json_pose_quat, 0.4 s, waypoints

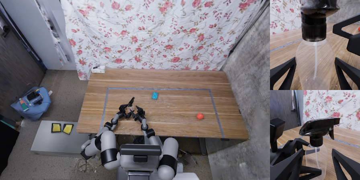R 435 46 127, 80 60 0, 60 -80 0, 56. L 467 74 73, 61 -79 0, -79 -61 -1, 74. Camera -148 17 1298, 55 2 -83, 3 -100 0
{"right": {"position": [0.435, 0.046, 0.127], "rotation": [0.224, -0.672, -0.226, -0.669], "gripper": 0.056}, "left": {"position": [0.467, 0.074, 0.073], "rotation": [0.310, 0.634, -0.316, 0.635], "gripper": 0.074}}

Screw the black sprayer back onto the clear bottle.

{"right": {"position": [0.410, 0.015, 0.141], "rotation": [0.279, -0.647, -0.283, -0.650], "gripper": 0.090}, "left": {"position": [0.457, 0.088, 0.076], "rotation": [0.308, 0.632, -0.318, 0.636], "gripper": 0.079}}
